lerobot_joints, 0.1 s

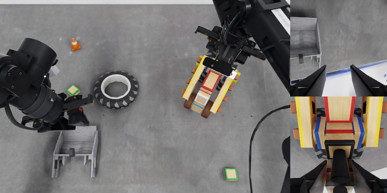R joints 18 117 118 -73 15 -136, 447 -210 195, 36 -15 -92, 48 87 5, 31. L joints -19 81 76 -73 22 -25, 236 148 187, 3 -42 -91, 5 -90 42, 35. Camera -3 2 716, 51 0 -86, 1 -100 1
{"right_j1.pos": 17.7, "right_j2.pos": 116.7, "right_j3.pos": 118.3, "right_j4.pos": -73.3, "right_j5.pos": 15.1, "right_j6.pos": -136.2, "right_grip.pos": 36, "left_j1.pos": -19.2, "left_j2.pos": 81.1, "left_j3.pos": 76.2, "left_j4.pos": -73.3, "left_j5.pos": 22.4, "left_j6.pos": -24.9, "left_grip.pos": 40}

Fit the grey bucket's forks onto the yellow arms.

{"right_j1.pos": 17.7, "right_j2.pos": 116.5, "right_j3.pos": 117.6, "right_j4.pos": -74.7, "right_j5.pos": 16.5, "right_j6.pos": -136.7, "right_grip.pos": 0, "left_j1.pos": -21.9, "left_j2.pos": 80.7, "left_j3.pos": 74.7, "left_j4.pos": -76.4, "left_j5.pos": 12.4, "left_j6.pos": -26.4, "left_grip.pos": 40}
